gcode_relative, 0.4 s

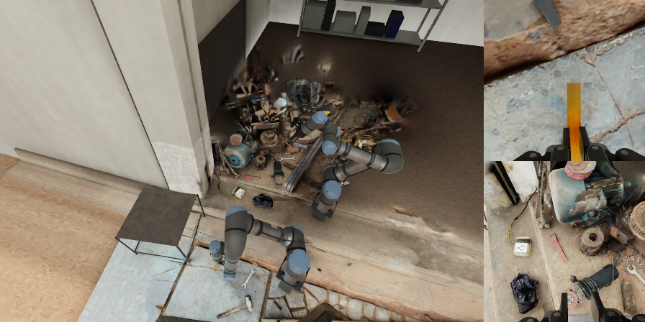R 377 -337 723, 48 1 -88, -2 -100 -2, 26. L 486 422 54, -1 0 -100, -100 8 1, 12. Camera 35 817 1882, 34 -55 -76, -85 -53 0

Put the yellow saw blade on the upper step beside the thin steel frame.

T1 G91 G1 X0.0 Y0.0 Z0.0 A0.0 B0.0 C0.0 S26.0
T2 G91 G1 X65.5 Y-92.2 Z37.6 A-0.1 B0.1 C-14.8 S0.2
